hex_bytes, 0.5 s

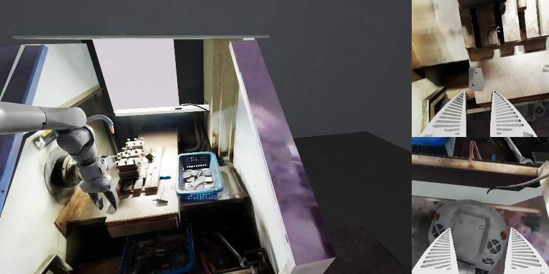R 87 854 149, -6 98 20, 96 0 27, 119. L -413 599 460, 0 100 0, 100 0 0, 53. Base. Camera 647, 0 50 87, 100 1 0

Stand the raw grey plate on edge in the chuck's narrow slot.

80080080080080080001F8187E68468088008028C1800800800
